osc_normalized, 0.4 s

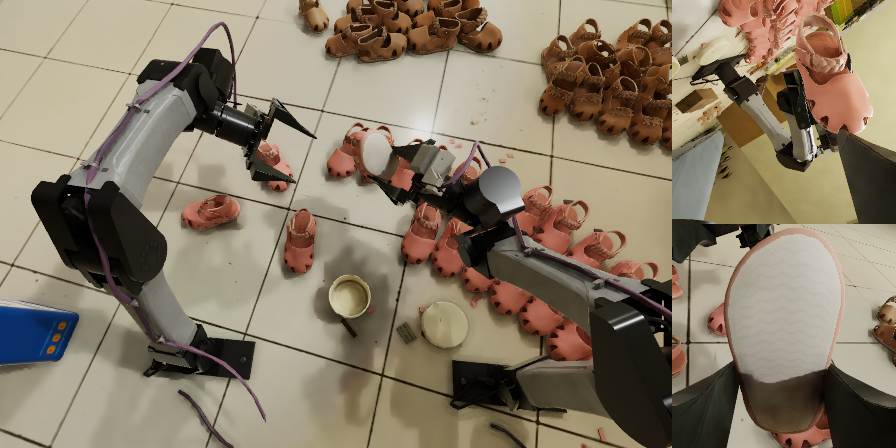R 366 -30 205, 43 90 7, 84 -43 33, 58. L 363 120 220, -3 -83 -55, 71 -41 58, 86. Camera 58 3 722, 34 7 -94, 9 -100 -4

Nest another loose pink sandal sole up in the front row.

[0.122, -0.169, -0.023, -0.081, 0.497, -0.544, 0.60, -0.073, 0.340, -0.144, 0.335, -0.610, -0.402, -0.99]
